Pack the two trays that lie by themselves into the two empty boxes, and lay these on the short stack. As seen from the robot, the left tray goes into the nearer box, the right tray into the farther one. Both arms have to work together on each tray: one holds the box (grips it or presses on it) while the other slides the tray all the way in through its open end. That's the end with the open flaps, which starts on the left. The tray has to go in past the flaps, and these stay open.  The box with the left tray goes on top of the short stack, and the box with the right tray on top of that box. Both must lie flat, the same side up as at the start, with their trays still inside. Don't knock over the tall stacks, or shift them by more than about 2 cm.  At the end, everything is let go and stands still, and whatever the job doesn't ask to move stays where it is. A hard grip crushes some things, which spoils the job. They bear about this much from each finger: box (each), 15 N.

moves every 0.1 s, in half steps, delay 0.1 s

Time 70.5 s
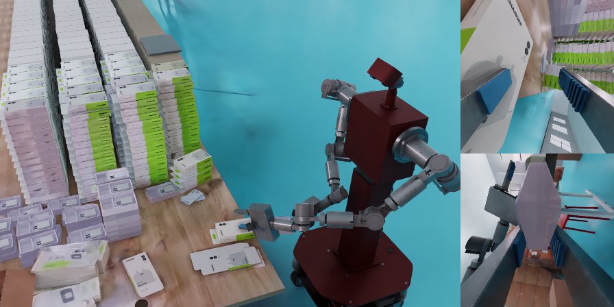C534 R558830608428489431487599497027e621804714 L503811600425537555471407522064e623770553 E500554

R477492493 L500504500
R482492496
R482492496
R477494493
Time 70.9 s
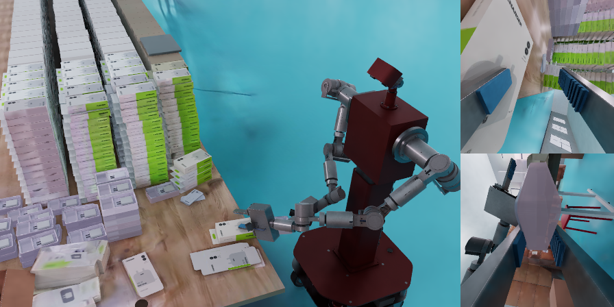C534 R555829607429487430486599496027e618804713 L503811600425537556471407522063e623770553 E500554

R477496493
R479496494e474490488
R486500497e478490490
R493506497
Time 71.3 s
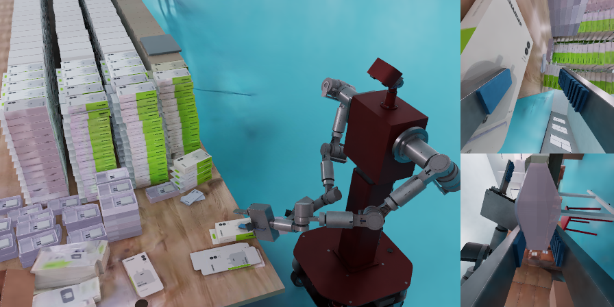C534 R551828606429488431487599496027e615802712 L503811600425537556471407522063e623770553 E500554

R494506498
R496502499499500497500
R492494499501500492500
R488488498502500488500e471512536
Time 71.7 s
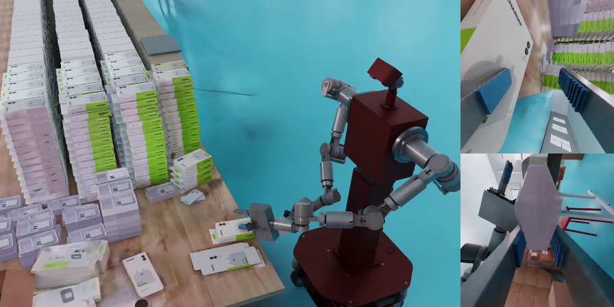C534 R549829606429488431486599497027e614801710 L503811600425537556471407522063e623770553 E500554

R482488497502500488500
R477490498502500490500
R484492498501500492500
R484494496
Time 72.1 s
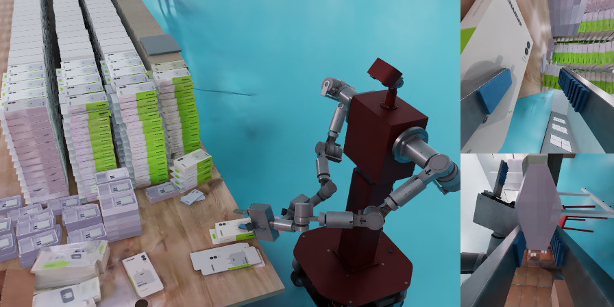C534 R546826605429495430495600498027e609803715 L503811600425537556471407522063e623770553 E500554

R482496496
R482496496501500498500
R485496494e477492500
R486498497501500498500e475490499
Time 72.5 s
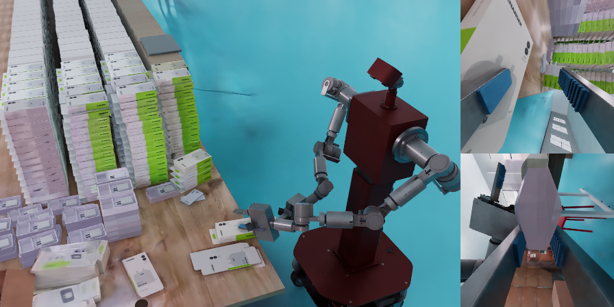C534 R542826604428497430497600499027e607802715 L503811600425537556471407522063e623770553 E500554

R488498498
R490498498
R491498496501500498500
R490498498
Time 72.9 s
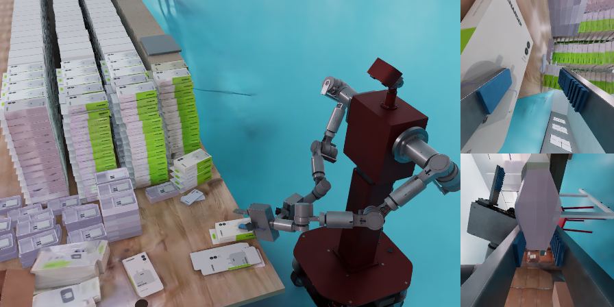C534 R539825604428498430498600499027e603801714 L503811600425537556471407522063e623770553 E500554

R492498499
R493500497e480490497
R493498497e478488496
R494500498
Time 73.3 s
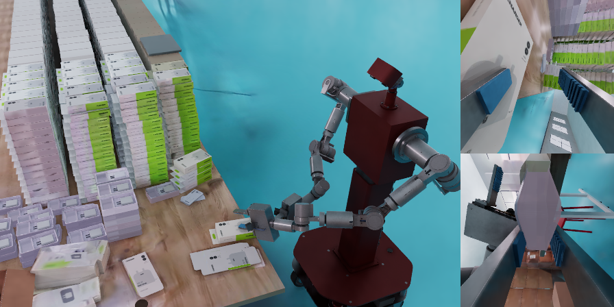C534 R538825603428498430498600499027e601800713 L503811600425537556471407522063e623770553 E500554

R494500500
R494500498
R494498498501500498500
R494498498
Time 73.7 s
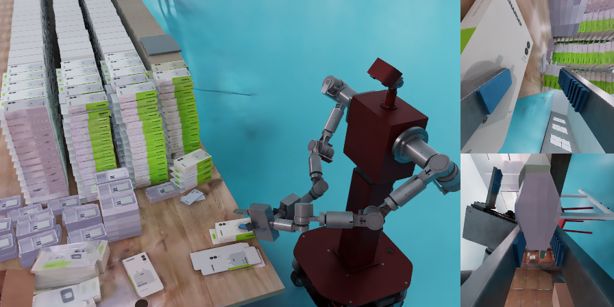C534 R536825603428499430498600500027e600799713 L503811600425537556471407522063e623770553 E500554

R494500498e482490497
R493498497e480488497
R492498499 Le497490497
R494498500 Le497490497
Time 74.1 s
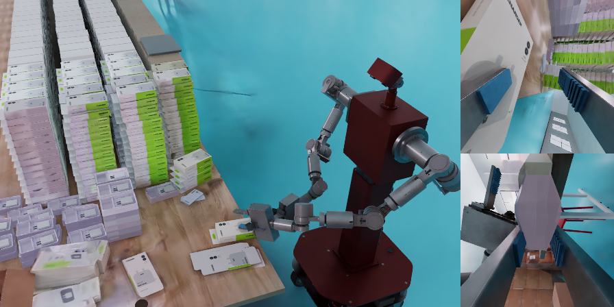C534 R535825602428499430499600500027e597797712 L503811600425537556471407522063e623770553 E500554

hold
hold
hold
hold
R500500500500500500519
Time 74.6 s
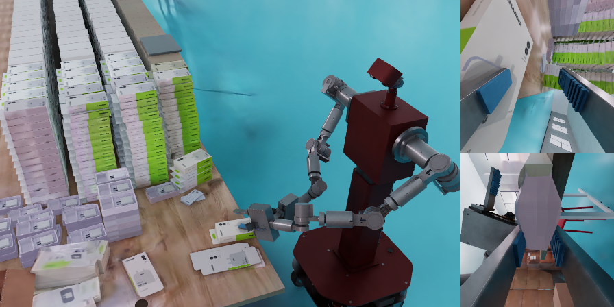C534 R534825602428499430499600499027e597797712 L503811601425537556471407522063e623769552 E500554

R500500500498500499519
R500500500500500500506
hold
hold
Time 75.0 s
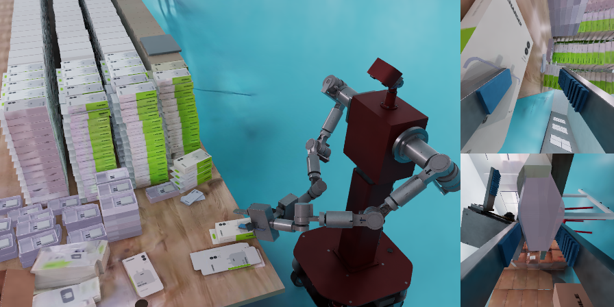C534 R534825602428499430499600500046e597797712 L503811601425537556471407522063e623769552 E500554

hold
R512498502
R524500505
R528500506
R527502508
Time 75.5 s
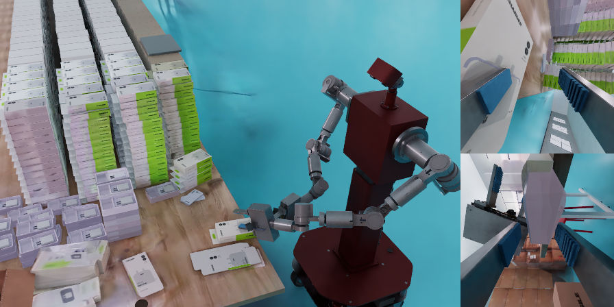C534 R537824602428499430499600499046e598798713 L503811601425537556471407522063e623769552 E500554

R517502506
R515500506e489498507
R523498507e488498508
R528500504
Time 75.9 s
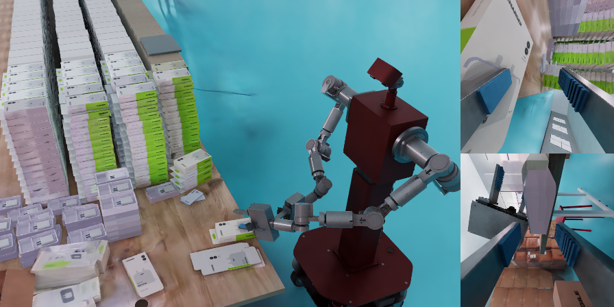C534 R542825604428499430499600499046e598799715 L503811601425537556471407522063e623769552 E500554

R523500507
R513490499501500498478
R502480488501498498478
R501478485501498498492e476484491
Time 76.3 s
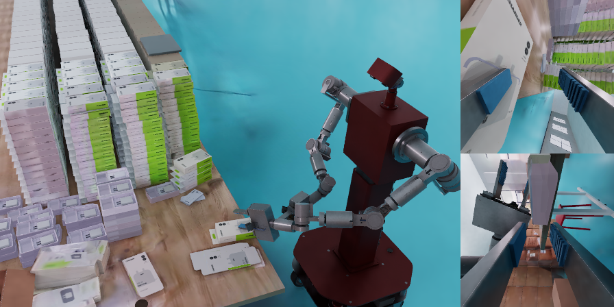C534 R546823604429500430499600500029e598800716 L503811601425537556471407522063e623769552 E500554

R498486493e474482488
R489496496500500500495
R482498496500500500495
R484498496
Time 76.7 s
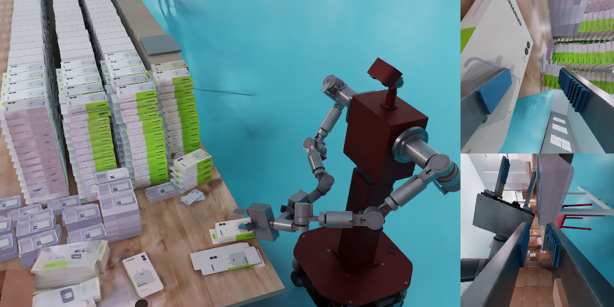C534 R544821603429500430500600500022e594797715 L503811601425537556471407522063e623769552 E500554

R484498496e481482487
R484500496e478478483
R486498497
R488498498
